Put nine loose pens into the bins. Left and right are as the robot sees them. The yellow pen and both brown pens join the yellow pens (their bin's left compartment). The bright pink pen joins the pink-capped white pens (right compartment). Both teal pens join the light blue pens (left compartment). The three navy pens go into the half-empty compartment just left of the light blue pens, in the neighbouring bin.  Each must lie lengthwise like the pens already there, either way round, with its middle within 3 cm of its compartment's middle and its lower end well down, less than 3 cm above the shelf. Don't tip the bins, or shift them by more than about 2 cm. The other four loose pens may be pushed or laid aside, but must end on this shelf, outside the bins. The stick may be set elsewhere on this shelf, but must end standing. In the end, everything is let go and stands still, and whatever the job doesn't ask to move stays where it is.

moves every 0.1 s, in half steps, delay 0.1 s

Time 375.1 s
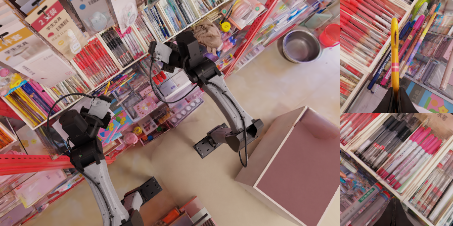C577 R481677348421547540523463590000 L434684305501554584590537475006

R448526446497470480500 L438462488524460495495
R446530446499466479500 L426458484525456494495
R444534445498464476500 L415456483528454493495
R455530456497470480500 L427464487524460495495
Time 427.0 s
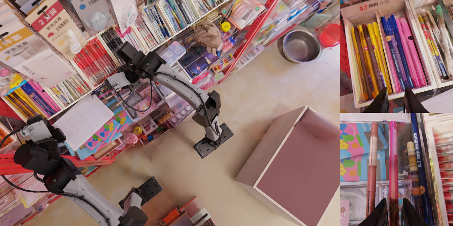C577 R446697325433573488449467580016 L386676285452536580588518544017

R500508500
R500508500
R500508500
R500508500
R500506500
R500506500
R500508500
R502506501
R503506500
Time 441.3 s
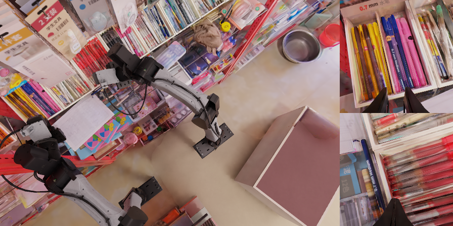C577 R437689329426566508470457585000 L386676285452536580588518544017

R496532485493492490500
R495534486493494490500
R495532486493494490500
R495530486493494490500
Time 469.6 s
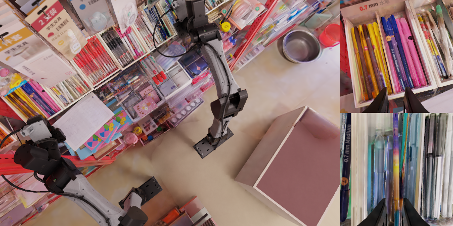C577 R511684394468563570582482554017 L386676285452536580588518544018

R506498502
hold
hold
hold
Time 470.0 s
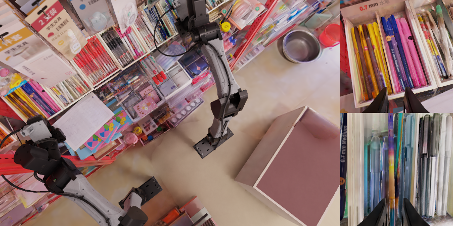C577 R512684394469564570582482554017 L386676285452536580588518544018

hold
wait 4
R496508502495502496500
R494514505493502492500
R492520507490502493500
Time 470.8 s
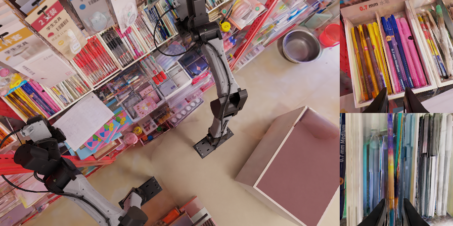C577 R512683396470564570583481553017 L386676285452536580588518544018

R496528502490502493500
R496530499489500494500
R494524498494500495500
R493522500495500496500
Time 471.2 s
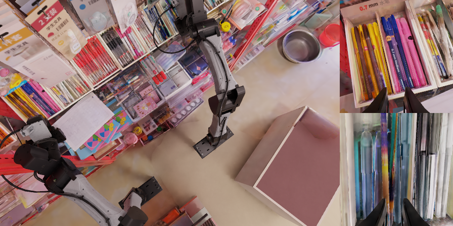C577 R512687397473568568583481552017 L386676285452536580588518544018

R492522501
R490522500
R490522500
R488520499
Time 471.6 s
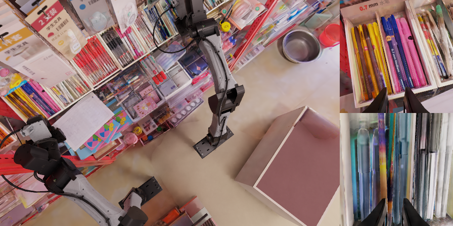C577 R513687397474568568583480552017 L386676285452536580588518544018

R488520499
R488520499
R490516500
R494506501
hold
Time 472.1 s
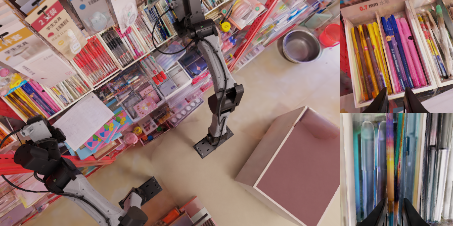C577 R511690397474569567583480553017 L386676285452536580588518544018

hold
hold
R498500499500500500483
R495500496500500500483
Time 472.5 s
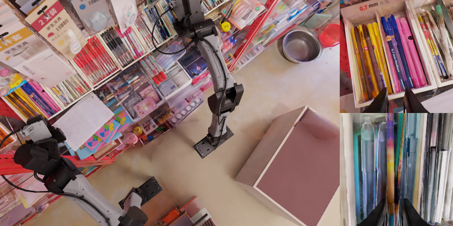C577 R511690397474569567583480553005 L386676285452536580588518544018

R496490495500500500495
R496482492
R497474490
R497466490
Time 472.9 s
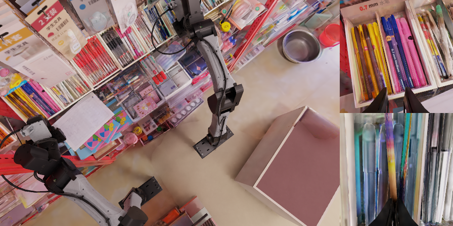C577 R511689397474569567582480553005 L386676285452536580588518544018

R500474490
R500482493
R499488494
R499488494
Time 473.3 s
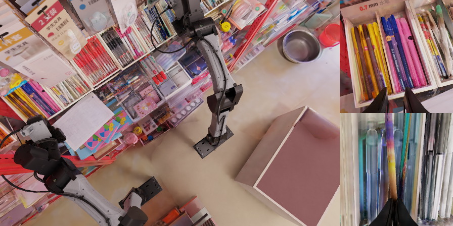C577 R511687396474569567582479553005 L386676285452536580588518544018

R499488494
R499488494
R500488497
R500492497
R500496500
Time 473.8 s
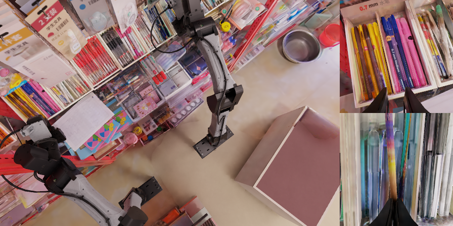C577 R511685396474569568582479553005 L386676285452536580588519544018

hold
hold
R497502500502502507496
R493502500508504513496
R488502499514506521496
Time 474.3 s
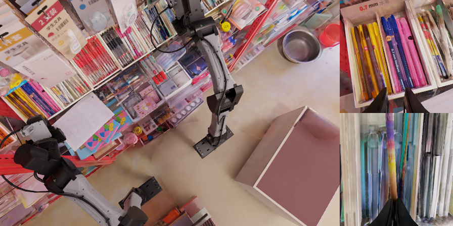C577 R510687397473568568583481552005 L386676285452536580588519544018

R486492492522508527496
R484478495527508531496
R485468496528508529496
R487470500523504523496
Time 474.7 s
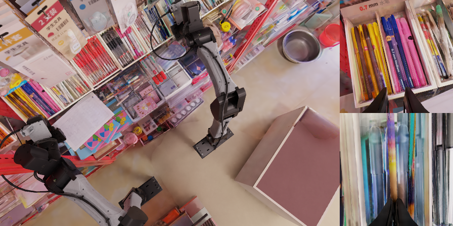C577 R509690395470561574587486547005 L386676285452536580588519544018

R486478505518502516496
R486482505513500512496
R489492502508498509496
R491500498505498506496
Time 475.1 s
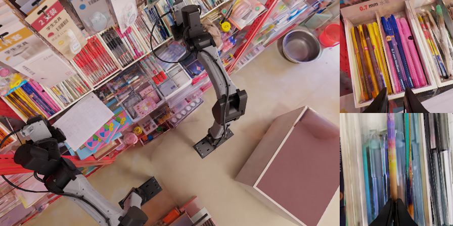C577 R508689397468554578589488544005 L386676285452536580588519544018

R492502497505498504496
R494502495
R494502491
R496504489
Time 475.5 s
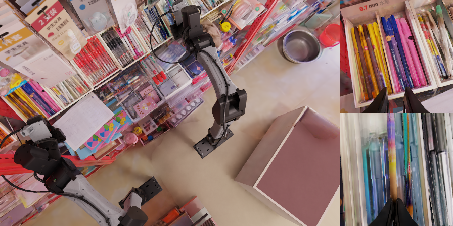C577 R507689398468552579589488544005 L386676285452536580588519544018

R496504489
R496504489
R496504489
R496504492
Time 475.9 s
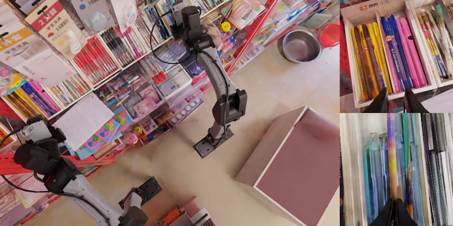C577 R507689397468551579589488544005 L386676285452536580588519544018

R498502493
R496502495
R496502495
R498502496
R498502496
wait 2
R496500499500498503496
R493498502502500504496
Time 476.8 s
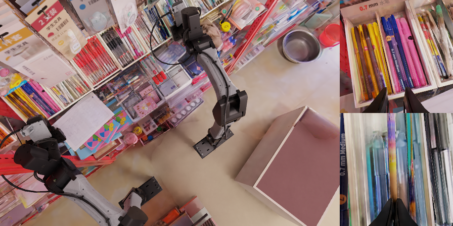C577 R507689397467552579589489544005 L386676285452536580588519544018

R491500506
R497498510
R496502512
R495504514
R495504514
R495504514
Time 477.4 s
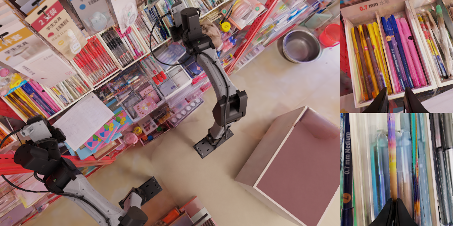C577 R506689396466552579589490545005 L386676285452536580588519544018

R496504512
R496504512
R496504512
R496504512
R496504512
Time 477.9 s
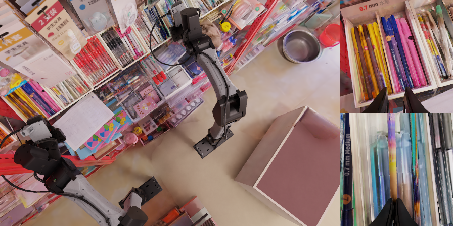C577 R506689396466551579589490545005 L386676285452536580588519544018

R497506510
R498508509
R500510507
R501512506
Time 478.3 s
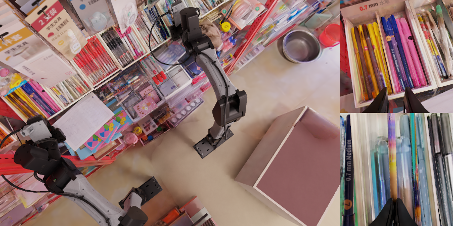C577 R505688397466549580589490544005 L386676285452536580588519544018

R500512503
R500514503
R502514501
R500506500498500499514
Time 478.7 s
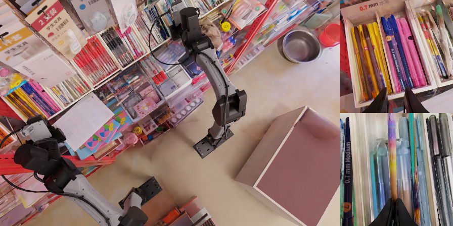C577 R505688398466549580589490544005 L386676285452536580588519544018

R498500499499500502509
R501498498499500502506
R504490495
R511468486
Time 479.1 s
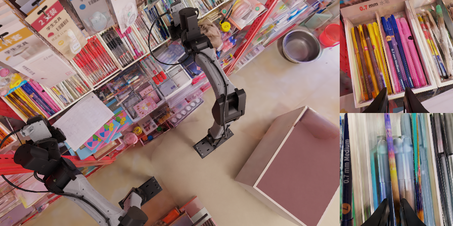C577 R505690398466549580589490544013 L386676285452536580588519544018

R517448475502498501500
R517438445505488504500
R515430418510480507500
R514424402514474508500
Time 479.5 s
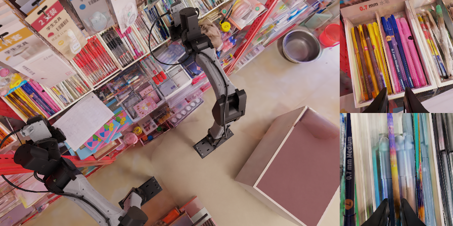C577 R505689394463551578588492547013 L386676285452536580588519544018

R503422397520468510500
R493426404523466510500
R493436417523468510500
R490436430526472509500
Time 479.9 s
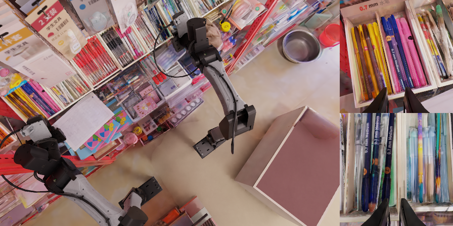C577 R504685379449547572580496560013 L386676285452536580588519544018

R489434442526476509500
R493436450524480508500
R494434458525482507500
R499438462524486505500
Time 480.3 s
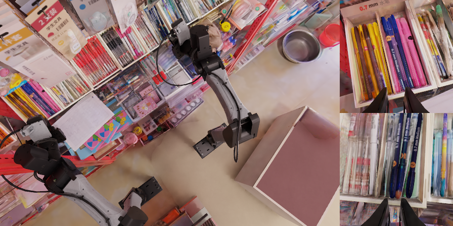C577 R501684372439542567573497568013 L386676285452536580588519544018

R501442468522490504500
R503444470520492503500
R505446474520492503500
R506446472519492505500
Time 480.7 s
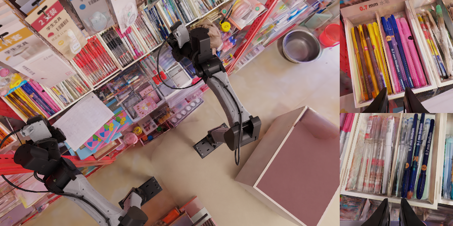C577 R499683369435540565570497572013 L386676285452536580588519544018

R506446472521492506500
R508448476519496505500
R510448480520498503500
R511448486519500502500
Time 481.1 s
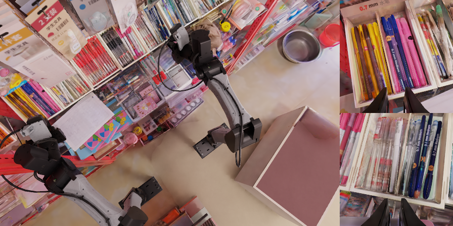C577 R498682367433538563567497574013 L386676285452536580588519544018

R514450488519500502500
R514450488517500501500
R514450488517500501500
R514456491516500502500
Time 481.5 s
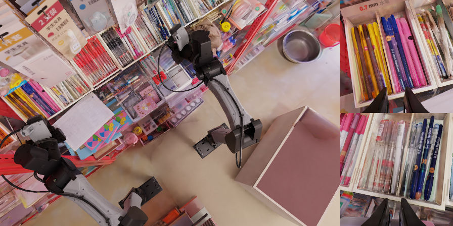C577 R498680366432536564567495574013 L386676285452536580588519544018

R511468496512502501500
R504484501
R502498504
R501500506
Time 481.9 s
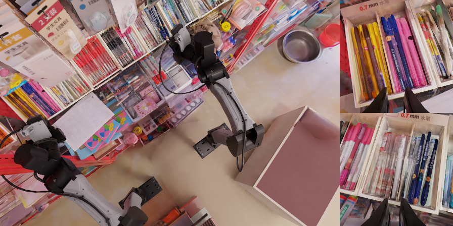C577 R499676365431532565566491574013 L386676285452536580588519544018

R501500506
R501500506
R501500506
R501500506
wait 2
